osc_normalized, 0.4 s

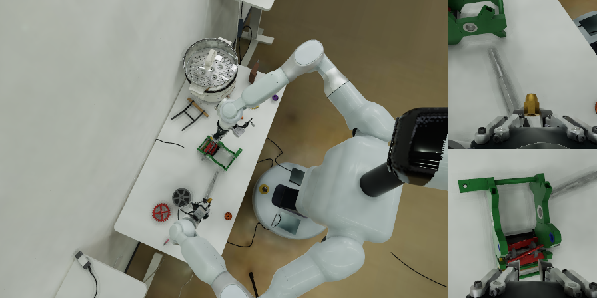R 547 -67 158, 14 26 -96, 39 87 29, 26. L 474 234 84, -12 -48 -87, -92 39 -9, 20. Camera 390 213 1336, 9 -21 -97, -93 -37 0

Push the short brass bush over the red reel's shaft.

[-0.078, 0.065, 0.063, 0.194, 0.074, -0.095, 0.41, 0.196, -0.205, 0.015, -0.031, -0.058, 0.038, 1.00]
